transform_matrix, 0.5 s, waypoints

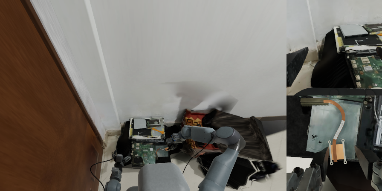R 457 -174 262, 1 43 -90, 99 14 7, 43. L 423 200 381, 95 -18 -26, -19 -98 0, 101. Camera -49 60 1542, 66 -4 -75, -7 -100 -1
right matrix: -0.154 0.988 0.007 0.457 0.891 0.136 0.433 -0.174 0.427 0.073 -0.901 0.262; gripper: 0.043
left matrix: 0.258 -0.187 0.948 0.423 -0.052 -0.982 -0.180 0.200 0.965 -0.002 -0.263 0.381; gripper: 0.101

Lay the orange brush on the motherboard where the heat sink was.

right matrix: 0.272 0.950 0.154 0.593 0.857 -0.312 0.410 -0.126 0.438 0.020 -0.899 0.304; gripper: 0.044
